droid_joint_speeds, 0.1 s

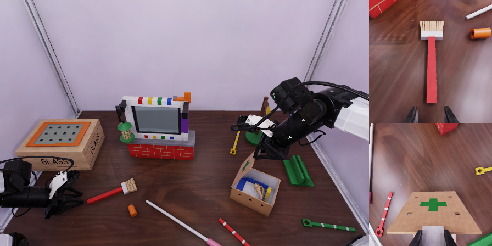R joints 28 79 75 -63 -13 -30, 259 -221 207, 24 38 -89, 87 -49 2, 24. L joints 20 75 23 -30 50 79, 208 338 42, 35 -69 -63, -89 -45 0, 30. Camera -158 -20 663, 77 2 -64, 2 -100 -1

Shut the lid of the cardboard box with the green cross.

[-0.07, -0.09, -0.12, 0.04, -0.06, -0.04, 0.76, 0.00, 0.00, 0.00, 0.00, 0.00, 0.00, 0.68]
